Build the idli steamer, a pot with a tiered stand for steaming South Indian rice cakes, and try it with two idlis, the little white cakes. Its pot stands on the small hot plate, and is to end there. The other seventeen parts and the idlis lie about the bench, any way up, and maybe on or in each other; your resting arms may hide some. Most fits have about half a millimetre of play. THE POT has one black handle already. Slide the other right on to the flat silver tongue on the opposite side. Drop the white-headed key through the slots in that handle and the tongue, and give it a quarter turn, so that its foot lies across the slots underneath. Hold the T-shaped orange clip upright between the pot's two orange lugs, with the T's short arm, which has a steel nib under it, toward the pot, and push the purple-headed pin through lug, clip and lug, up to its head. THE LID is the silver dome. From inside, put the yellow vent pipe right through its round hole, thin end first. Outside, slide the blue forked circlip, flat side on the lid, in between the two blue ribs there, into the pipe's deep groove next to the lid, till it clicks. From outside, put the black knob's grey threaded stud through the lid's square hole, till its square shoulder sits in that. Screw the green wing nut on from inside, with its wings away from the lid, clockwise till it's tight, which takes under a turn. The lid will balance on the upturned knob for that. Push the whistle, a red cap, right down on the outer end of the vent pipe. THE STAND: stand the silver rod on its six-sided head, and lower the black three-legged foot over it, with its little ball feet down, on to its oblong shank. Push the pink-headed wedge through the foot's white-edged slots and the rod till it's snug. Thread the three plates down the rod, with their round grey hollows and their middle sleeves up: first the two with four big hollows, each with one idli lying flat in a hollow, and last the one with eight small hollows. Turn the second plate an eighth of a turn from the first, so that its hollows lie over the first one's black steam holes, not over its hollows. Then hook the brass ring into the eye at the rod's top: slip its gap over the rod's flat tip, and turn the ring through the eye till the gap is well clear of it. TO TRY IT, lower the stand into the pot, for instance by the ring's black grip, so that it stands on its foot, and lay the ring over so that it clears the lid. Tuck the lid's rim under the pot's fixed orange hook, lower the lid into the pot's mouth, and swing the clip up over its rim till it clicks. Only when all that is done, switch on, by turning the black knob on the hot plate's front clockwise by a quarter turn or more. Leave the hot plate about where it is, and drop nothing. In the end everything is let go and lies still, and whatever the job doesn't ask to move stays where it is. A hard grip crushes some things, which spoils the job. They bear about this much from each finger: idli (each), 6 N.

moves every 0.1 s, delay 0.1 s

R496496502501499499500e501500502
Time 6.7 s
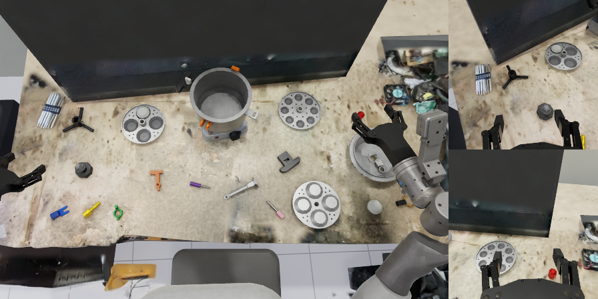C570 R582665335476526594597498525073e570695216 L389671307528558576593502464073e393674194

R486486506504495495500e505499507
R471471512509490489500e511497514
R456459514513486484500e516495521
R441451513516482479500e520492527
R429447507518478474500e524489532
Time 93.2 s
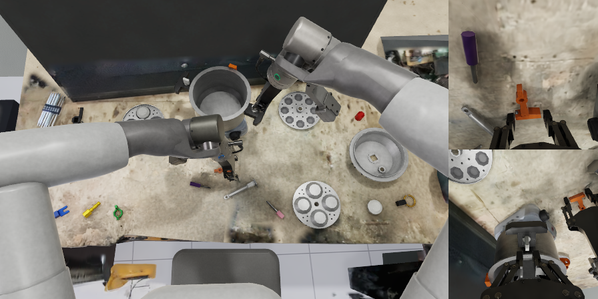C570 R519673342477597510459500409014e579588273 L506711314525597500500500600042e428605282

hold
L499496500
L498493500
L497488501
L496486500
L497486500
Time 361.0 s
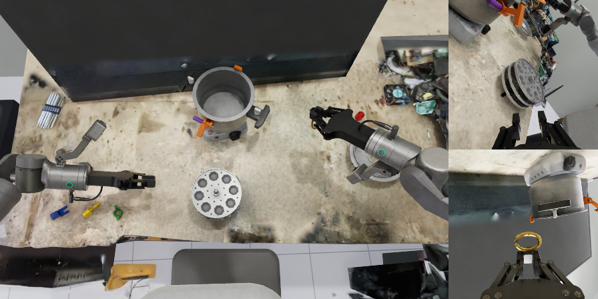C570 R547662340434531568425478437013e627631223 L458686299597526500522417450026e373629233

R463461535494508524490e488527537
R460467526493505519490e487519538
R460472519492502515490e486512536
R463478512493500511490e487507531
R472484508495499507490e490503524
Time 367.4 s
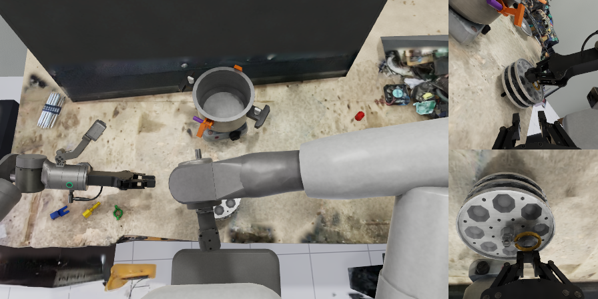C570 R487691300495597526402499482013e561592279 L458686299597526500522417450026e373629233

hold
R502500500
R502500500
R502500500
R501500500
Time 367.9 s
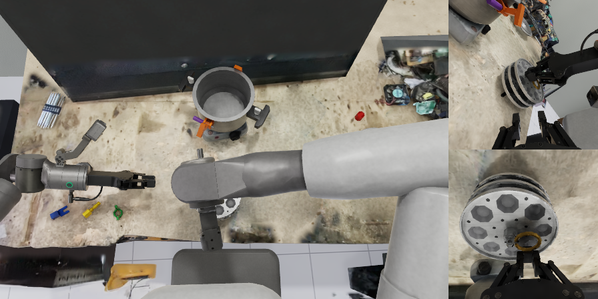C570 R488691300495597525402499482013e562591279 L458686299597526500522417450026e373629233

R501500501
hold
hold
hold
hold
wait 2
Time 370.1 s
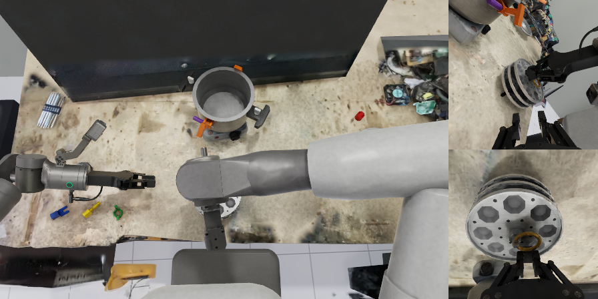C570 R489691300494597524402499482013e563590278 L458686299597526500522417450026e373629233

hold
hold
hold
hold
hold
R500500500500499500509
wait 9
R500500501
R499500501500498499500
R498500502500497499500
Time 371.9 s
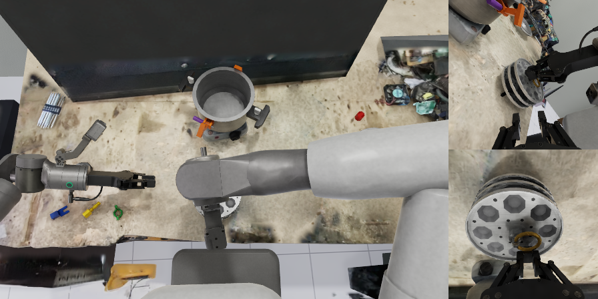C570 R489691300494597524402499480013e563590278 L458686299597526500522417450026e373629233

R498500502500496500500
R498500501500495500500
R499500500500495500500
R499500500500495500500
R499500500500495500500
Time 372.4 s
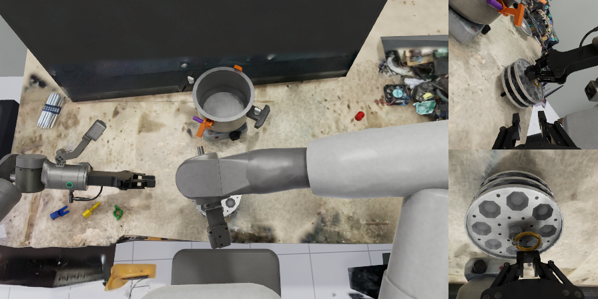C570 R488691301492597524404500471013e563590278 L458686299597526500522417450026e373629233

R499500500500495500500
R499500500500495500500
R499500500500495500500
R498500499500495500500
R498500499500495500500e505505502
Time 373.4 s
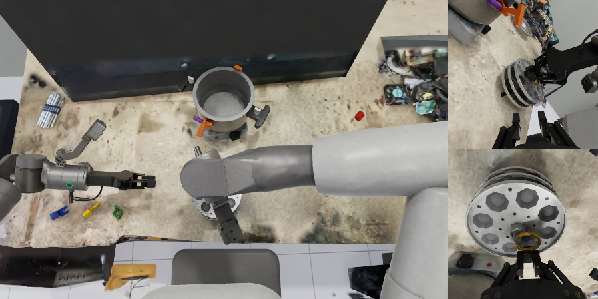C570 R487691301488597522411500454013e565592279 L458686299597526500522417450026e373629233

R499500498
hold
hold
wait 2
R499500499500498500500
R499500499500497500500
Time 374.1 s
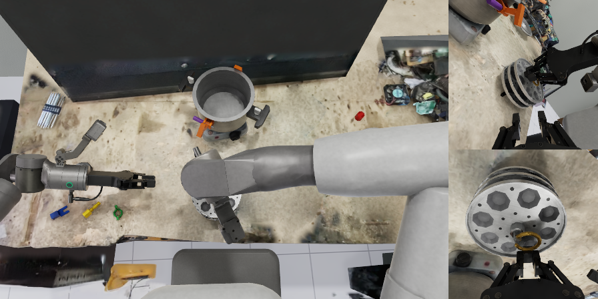C570 R487691301488597522413500451013e566592279 L458686299597526500522417450026e373629233

R498500498500495500500
R498500498499493500500
R498500498499492500500
R498500500500492500500
R498500500500492500500
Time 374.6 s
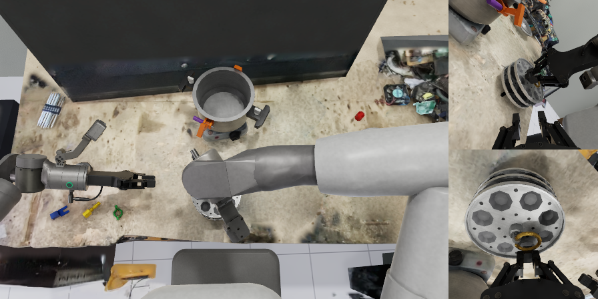C570 R486691299485597519419499441013e566592279 L458686299597526500522417450026e373629233

R498500500500492500500
R498500501500492500500
R498500501500492500500
R499500501500492500500
R499499501500492501500
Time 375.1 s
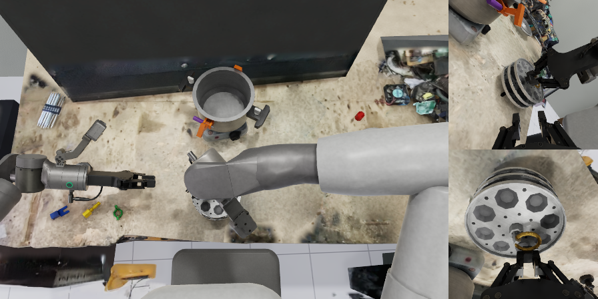C570 R485692298483597517429500429013e567593279 L458686299597526500522417450026e373629233

R499499501500492501500
R499500500500492500500
R499500499500492499500
R499500500500492500500
R499500502500493500500
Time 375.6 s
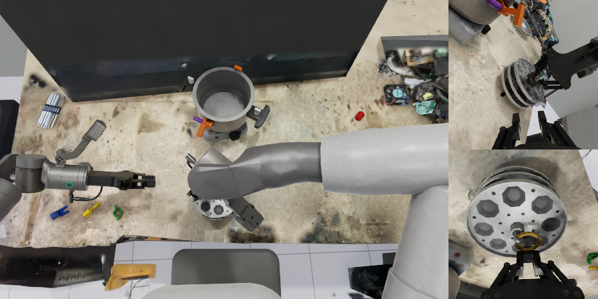C570 R484692297480597514441499419013e569595280 L458686299597526500522417450026e373629233

R499500501500493500500
R499500501500492500500
R499500501500492500500
R499500501500493500500
R499499501500493500500
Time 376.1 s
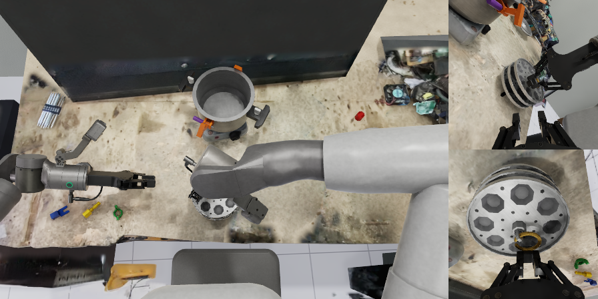C570 R484692296478597511453499412013e570597280 L458686299597526500522417450026e373629233

R500499501500492500500
R500500501500492500500
R500500500500493500500
R500500500500493500500e498495499
R500500500500492500500e497492498
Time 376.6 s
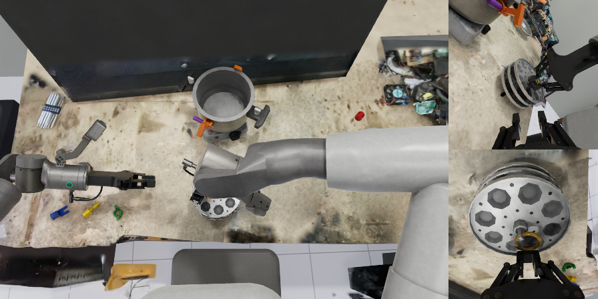C570 R483691295476597507467499406013e571599281 L458686299597526500522417450026e373629233

R501500502500492499500
R501500501500492499500
R500500501500493499500
R500500500500493500500e495489497
R500500501500492500500e494484495
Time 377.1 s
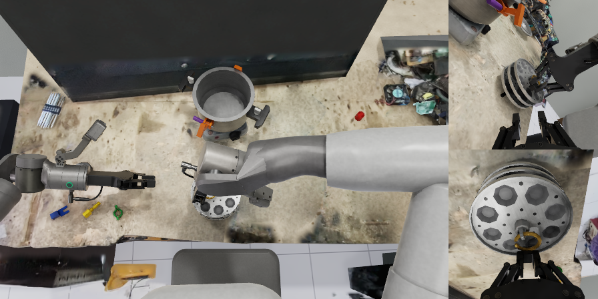C570 R482691294474597503481498402013e571598280 L458686299597526500522417450026e373629233

R503500502501492499500
R502501502501493499500
R502501502501493499500
R502500502501493499500e493488496
R502500502500495499500e492487495
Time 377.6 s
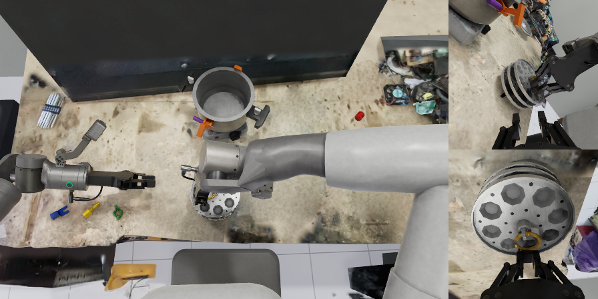C570 R482692293474597499496498400013e570594279 L458686299597526500522417450026e373629233

R503500504501497498500
R502500504
R501500504
R501500504
R502500504
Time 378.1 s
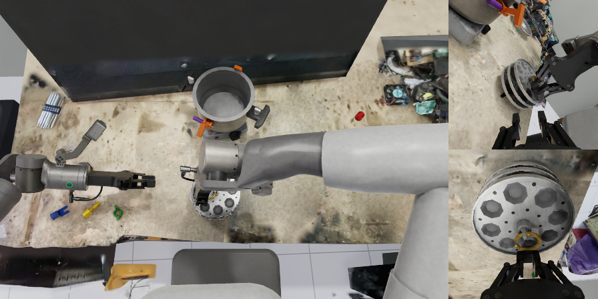C570 R482691293475597499499498400013e568591278 L458686299597526500522417450026e373629233

R502500503
R501500502
hold
hold
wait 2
R500500500500500500490
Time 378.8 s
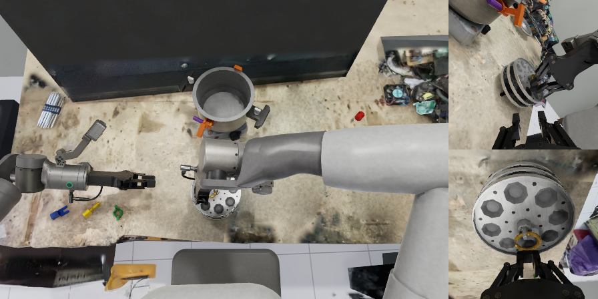C570 R483692294476597499499499400013e568591278 L458686299597526500522417450026e373629233

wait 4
R500499500
R500498500
R500495500500500501490
R499492500
R499488500500499504490
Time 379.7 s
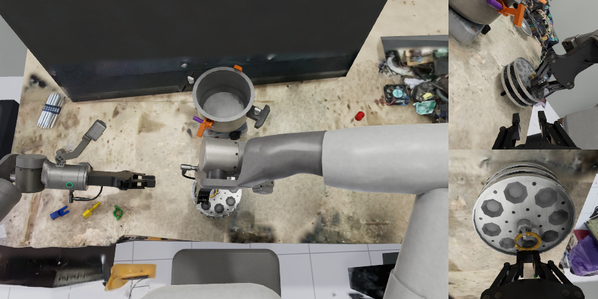C570 R483690294476597499499499400013e569591277 L458686299597526500522417450026e373629233

R499485498499498506490
R500483497499497509490e520493491
R499482496499496511490e523494490
R502482497499496511490
R502482497499496512490
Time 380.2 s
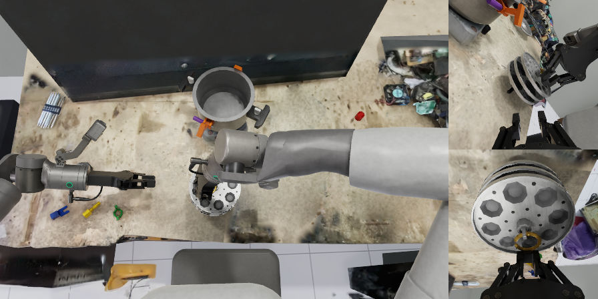C570 R483682294461592497504498400013e578589274 L458686299597526500522417450026e373629233

R501482496499496512490
R501482496499496512490
R501481496499496512490
R501481496498496512490
R500482496498496512490
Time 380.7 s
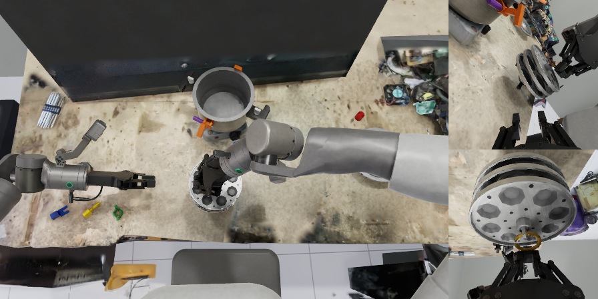C570 R484673294443582492512499401013e590592269 L458686299597526500522417450026e373629233

R500483496499497511490
R500485496499497510490
R499487495499497509490
R499491496499498506490
R499493496499498504490
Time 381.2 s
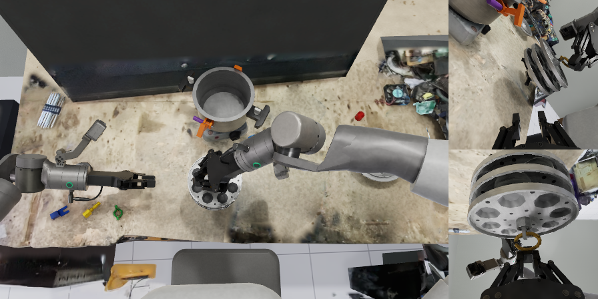C570 R484667294432572489516500401013e597595266 L458686299597526500522417450026e373629233

R498496496
R498497497
R498497498
R498497498
R499497498
R499497498
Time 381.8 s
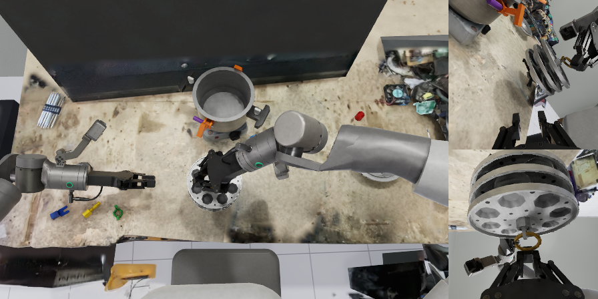C570 R484666294431571488517500401013e598596266 L458686299597526500522417450026e373629233

R499498498
R499499498
R499500498
hold
hold
hold
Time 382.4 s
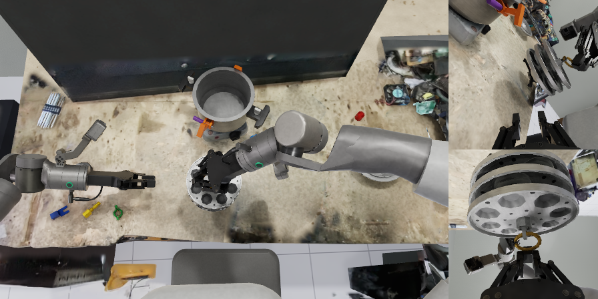C570 R484666293430571488517499401013e599595266 L458686299597526500522417450026e373629233

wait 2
R500498500
R500496500
R500491502500502499490
R501486503
R500480505501503500490
R501477507501504500490
R501473510501504500490
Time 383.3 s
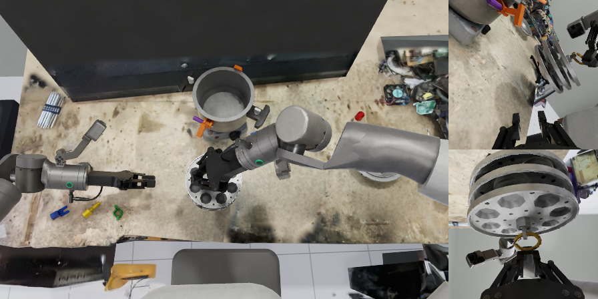C570 R484659293431571490513498401013e599593264 L458686299597526500522417450026e373629233

R501471512501505500490
R501472518502506501490
R502474521502506501490
R503478525501506500490
R502480527501506500490
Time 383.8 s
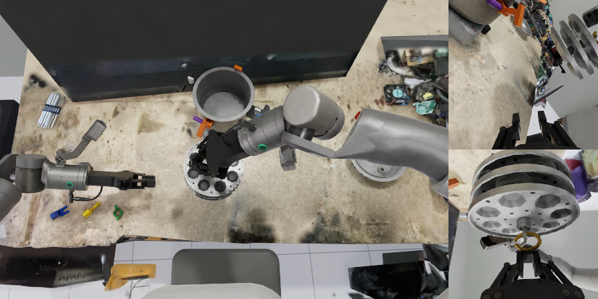C570 R484647300430571496505499400013e598589262 L458686299597526500522417450026e373629233

R502486529501506500490
R503489531500505500490
R503493533500506500490
R504497534501506500490
R504499534501506499490
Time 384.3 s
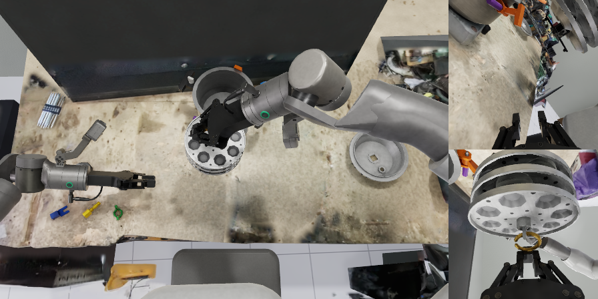C570 R485642313429571502497499400013e595588264 L458686299597526500522417450026e373629233

R505499534500506499490
R505500533500506500490
R505501534500506500490
R504502534500506499490
R504501534501506499490
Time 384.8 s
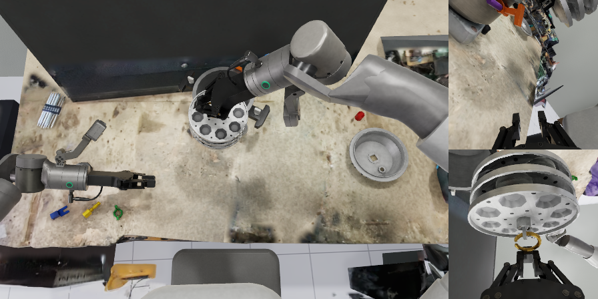C570 R486642329430571508487499401013e590589268 L458686299597526500522417450026e373629233

R505501534501506500490
R505502534500505500490
R505503533500505499490
R505503529501504499490
R504503521501503500490
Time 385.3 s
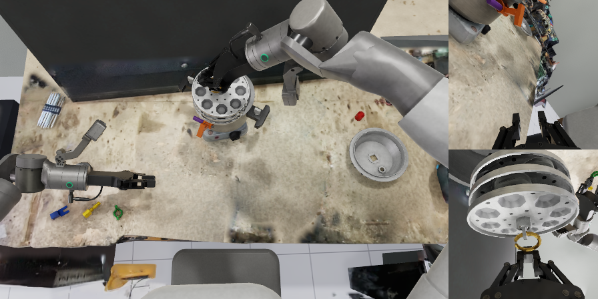C570 R488643343431571513480499402013e584590272 L458686299597526500522417450026e373629233

R504504518
R503504517500503499490e490499504
R503503516500503499490e491498503
R503501512
R503501511
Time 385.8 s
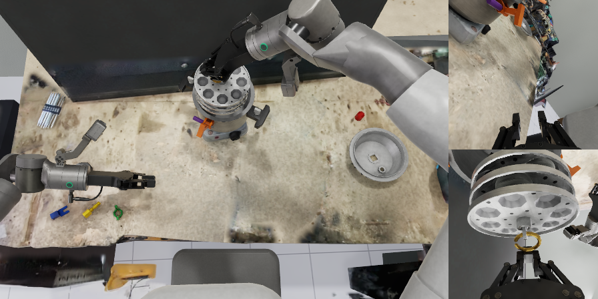C570 R489644349431571515477499403013e581591274 L458686299597526500522417450026e373629233

R503503510
R503503509501502500490
R503502509
R502501506
R502501506
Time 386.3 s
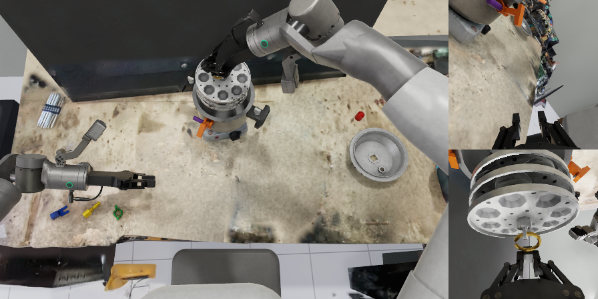C570 R489646352431571516476499403013e580592275 L458686299597526500522417450026e373629233

R502502506
R502501505
R502500504
R502499503
R502499503
R502499503
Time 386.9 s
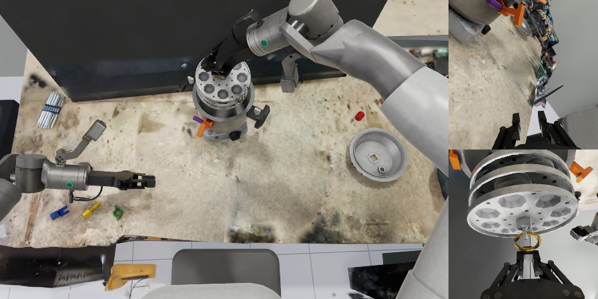C570 R489646353431571516476499403013e579593276 L458686299597526500522417450026e373629233

R502500503
R501500502
hold
hold
hold
hold
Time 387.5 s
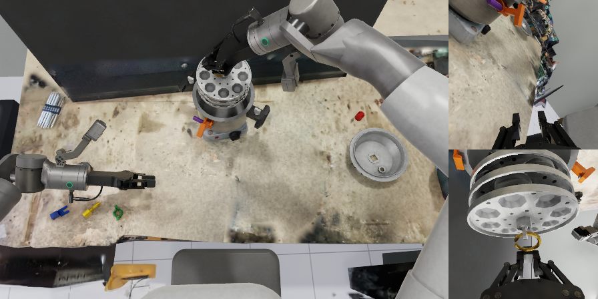C570 R489646353431571517476500403013e579593276 L458686299597526500522417450026e373629233

hold
hold
hold
hold
hold
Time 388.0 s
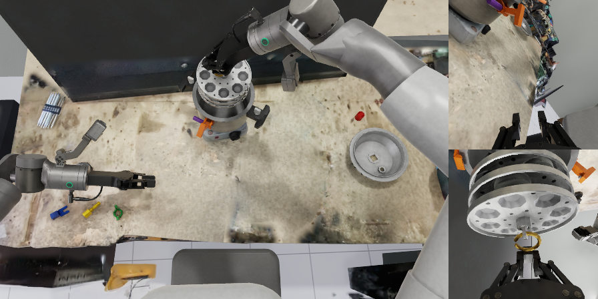C570 R489646353431571517476500403013e579593276 L458686299597526500522417450026e373629233

hold
hold
hold
hold
hold
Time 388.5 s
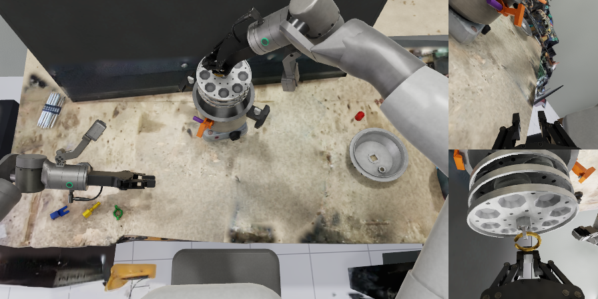C570 R489646353431571517476500403013e579593276 L458686299597526500522417450026e373629233

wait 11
R500501500
R500503500
R500507500
R500511499
R500515498
R500517497
